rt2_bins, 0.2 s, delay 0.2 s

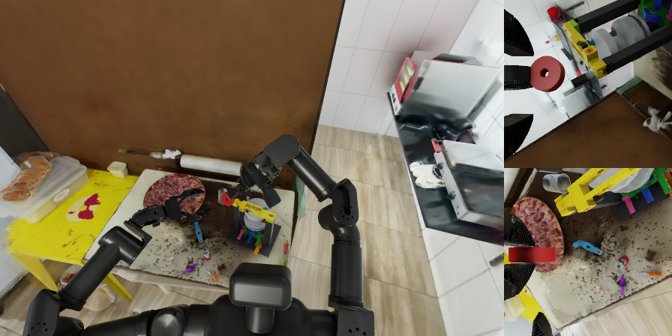R 460 115 415, 9 53 -84, -72 62 31, 18. L 426 222 414, 55 -80 -26, 80 40 45, 65. Camera -121 26 1207, 68 1 -73, 4 -100 2

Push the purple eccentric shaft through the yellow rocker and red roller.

0 130 119 124 121 126 138 255 128 128 128 128 128 128 99
